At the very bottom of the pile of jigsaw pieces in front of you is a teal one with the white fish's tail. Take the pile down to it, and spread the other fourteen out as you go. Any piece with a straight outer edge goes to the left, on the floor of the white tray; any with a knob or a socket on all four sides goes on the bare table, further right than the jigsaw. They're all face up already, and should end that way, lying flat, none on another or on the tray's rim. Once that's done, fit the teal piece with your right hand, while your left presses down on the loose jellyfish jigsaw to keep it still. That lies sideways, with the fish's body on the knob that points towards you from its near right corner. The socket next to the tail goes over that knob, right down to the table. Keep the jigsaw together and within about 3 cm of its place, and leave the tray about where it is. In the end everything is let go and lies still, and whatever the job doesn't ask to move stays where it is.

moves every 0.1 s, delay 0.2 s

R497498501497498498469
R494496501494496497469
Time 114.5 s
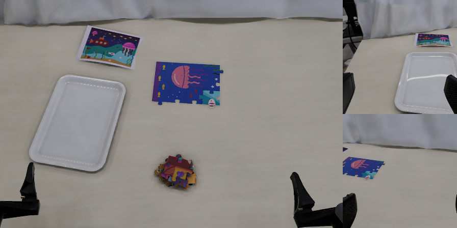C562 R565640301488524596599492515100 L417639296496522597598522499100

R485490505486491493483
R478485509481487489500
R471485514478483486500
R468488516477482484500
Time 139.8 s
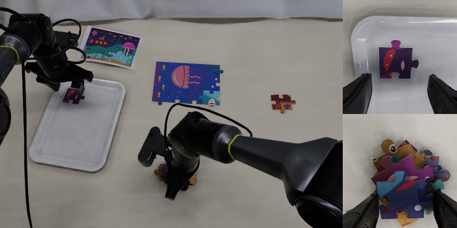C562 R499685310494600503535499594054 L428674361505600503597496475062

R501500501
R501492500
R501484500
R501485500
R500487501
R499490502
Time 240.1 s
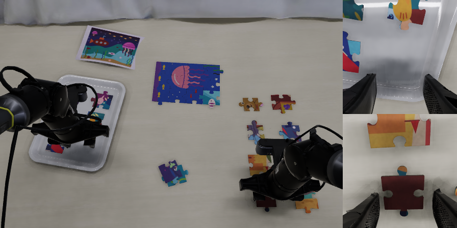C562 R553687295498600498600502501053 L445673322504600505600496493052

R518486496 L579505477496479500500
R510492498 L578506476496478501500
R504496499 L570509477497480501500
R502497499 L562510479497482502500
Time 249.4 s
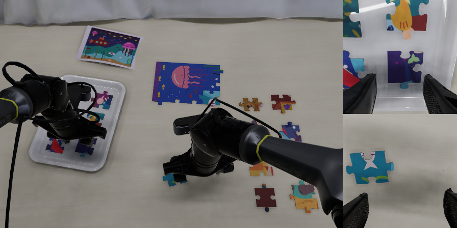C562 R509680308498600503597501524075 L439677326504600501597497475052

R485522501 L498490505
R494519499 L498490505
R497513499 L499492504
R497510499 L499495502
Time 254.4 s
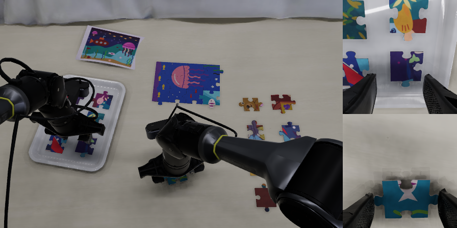C562 R499687310500600504596499529064 L439674328504600503597497474052

R536497563499515500500 L557503543500479494475
R543501573499517500500 L568504550501474493467
R545504575498518500500 L570504552501472492478
R540505566497516500500 L569505552501472493491
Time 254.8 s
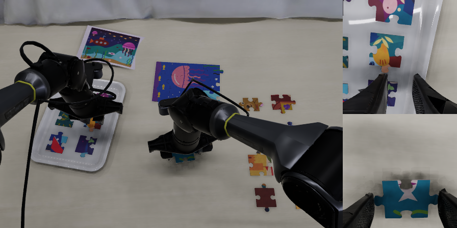C562 R508684328500600505599499515064 L454672343507599509599493493015

R536506558497514500500 L568506552502472493500
R526508540497510500500 L562509546502474494500
R518509525497506500500 L555511540501477496500
R509512511498503500500 L538519527500483498500
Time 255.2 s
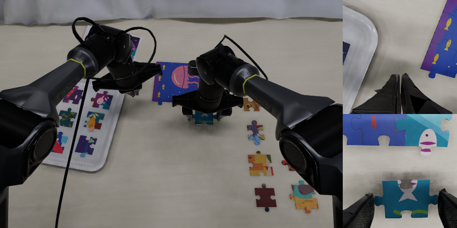C562 R519684348501600505600499499064 L474672360512598516597485519004

R503514505 L525525516499488499500
R501513501 L513527506499494500500
R500511500 L506524503
R500508500 L503517501
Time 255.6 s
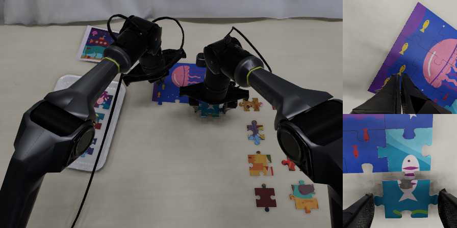C562 R522686352502600503600499495064 L487676370512597519591481536004

R500507500 L504512501
R500507500 L504508501
R500507500 L504507501
R500507500 L503507500
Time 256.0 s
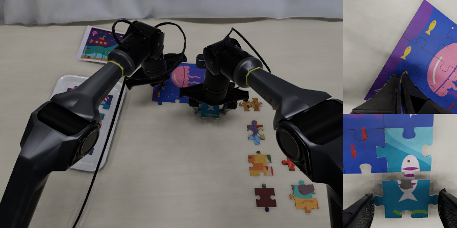C562 R522687352502600503600498495064 L488680370511598519591482537004

R500506500 L503507500
R500503501 L502507500
L502507500
L502506500
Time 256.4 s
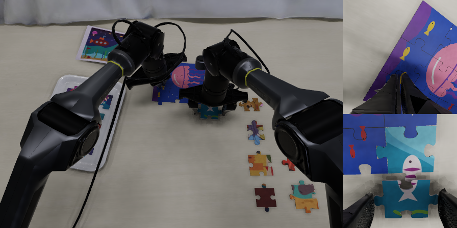C562 R522688352501600502600499495064 L488681371511598519591482537004

L501504500
L501503499
hold
hold
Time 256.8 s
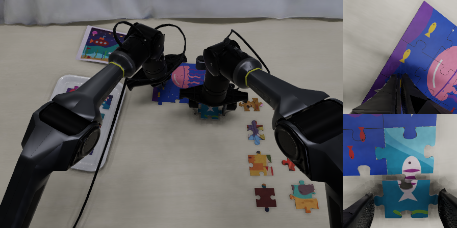C562 R522689352501600502600499495064 L488682371511597519591482538004

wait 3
R500500500 L500503500
R501501500 L500506500
R502501500 L499509499
R502502501 L499511499
R502502500 L499509499
R502502500 L500508500
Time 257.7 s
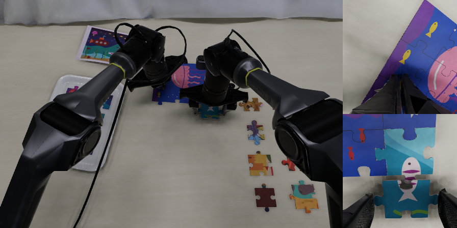C562 R522689352501600502600499495064 L488684371511597519591482538004

R502502500500499500500 L500511499
R502502499 L499511499
R502502499 L499513498
R502502498 L499514498
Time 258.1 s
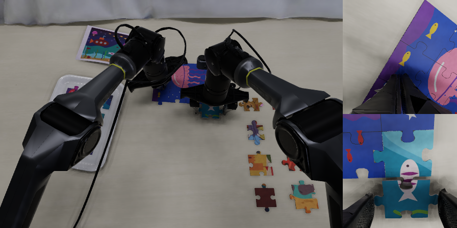C562 R523689353501600503600499496064 L488684371512597520591481537004

R502502498 L499514498
R502501498 L499514497
R501501498 L498514497
R501501498 L498514496
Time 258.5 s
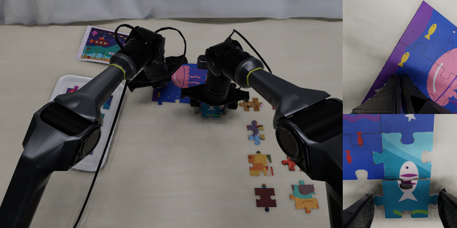C562 R523689353501600503600499496064 L489684372512597521591481537004

L499513496
L498514496
L498514496
L498514496
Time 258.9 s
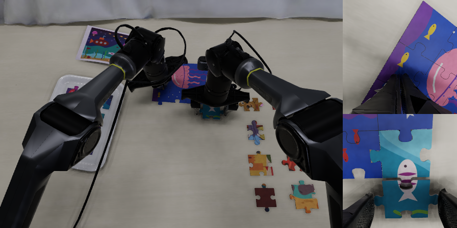C562 R523690352501600502600499496064 L489684372512597521591480537004

L498514496
L498514496
R500501501 L498514496
L498514496
L498513496
R500503500 L498514496
R500504500 L498514497
R500504500 L498514496
R501504500 L498514496
R501503500 L498514496
R501503499 L498513496
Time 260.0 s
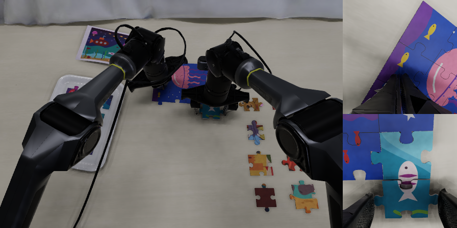C562 R523690353501600503600499496064 L489684372512597521591480537004

R500503499 L498514496
R500503499 L498514496
R500502499 L498514496
L498514496
L498514496
L498514496
R500499500 L498514496
R500497500 L498514496
R500496500 L498514496
R500496499 L498514496
R500496500 L498514496
R500496500 L498514496
R500498500 L498514496
R500500500 L498514496
R500501500 L498514496
R500502499 L498514496
L498514496
R500502499 L498514496
R500502499 L498514496
R500502499 L498514496
L498514496
L498514496
L498514496
L498514496
L498514496
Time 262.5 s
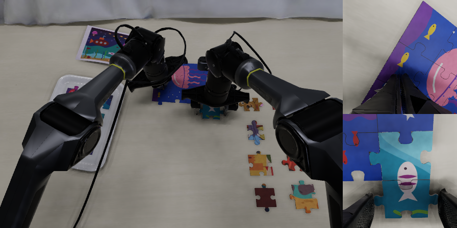C562 R523691353501600503600499496064 L489684372512597521591480537004

L498514496
R500500500500500500514 L498514496
R500500500500500500510 L498514496
L498514496
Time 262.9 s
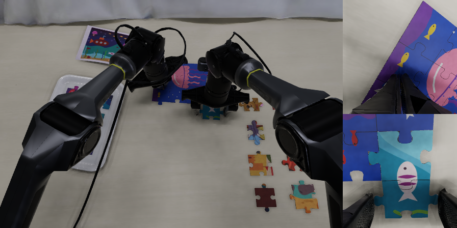C562 R523691352501600503600499496066 L489684372512597521591480537004

L498514496
L498514496
L498514496
R501494499 L498514496
R501487498 L498514496
R502474495499500500516 L498501498499500501500
R503462494500500500516 L498488500500500500500
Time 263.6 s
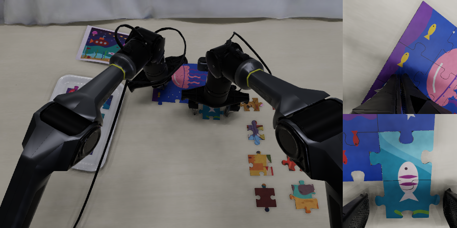C562 R523691353500600503600500496074 L489684372512597521591480537004

R505454491500500500518 L497476497499500500526
R505453490501500500510 L495464494499500500526
R505463490501500501505 L494455490500500500540
R504472491 L493452489501500500531
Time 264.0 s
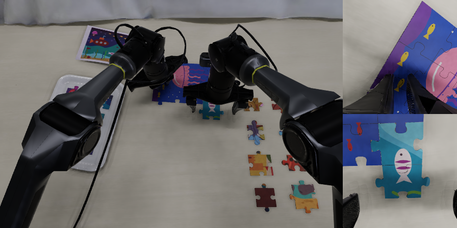C562 R525681350501600502600499496098 L488681371512597520591481537028

R503482494 L493464491501500500537
R502487497 L493476491500500500523
R501490499 L495488493499500500510
R500490500 L496493496
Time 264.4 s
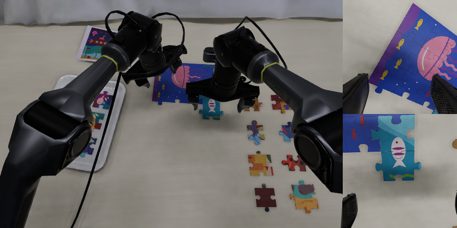C562 R526676348501600502600499496099 L487669368513597522591480537078

R500490500 L497494498
R500491500 L497494498
R500494501 L497494499
R500497501 L497494499
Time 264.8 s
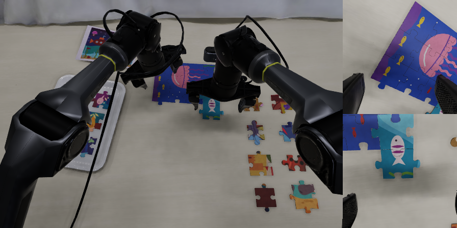C562 R526675347501600502600499496099 L487669368512597521591480537078

L498495499
L498496499
L498498500
L499500500
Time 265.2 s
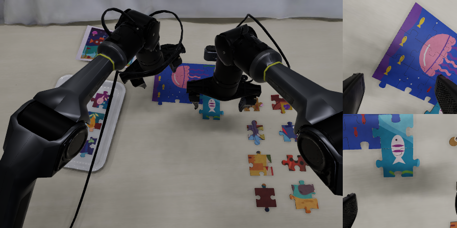C562 R526674347501600502600499496099 L486668367512597521591480537078

hold
hold
hold
hold
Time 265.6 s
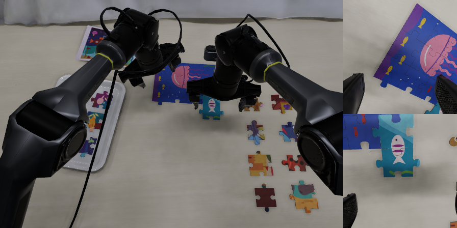C562 R526674347501600502600499496099 L486667367512597521591481537078

hold
hold
hold
hold
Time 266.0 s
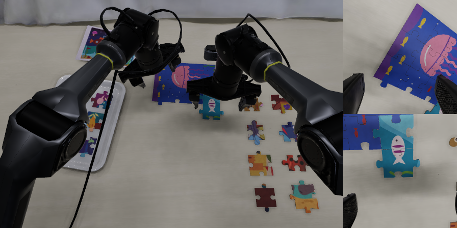C562 R526674348501600502600500496099 L486667367512597521591481537078

hold
hold
hold
hold
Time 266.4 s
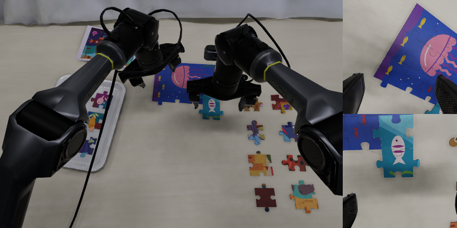C562 R526674348501600502600500496099 L486667367512597521591481537078

hold
hold
hold
hold
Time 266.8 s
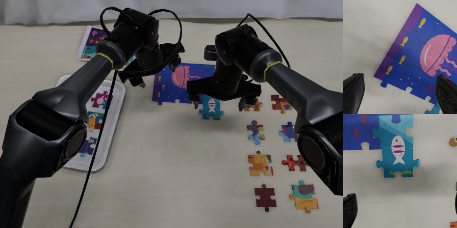C562 R526674348501600502600500496099 L486667367512597521591481537078

done
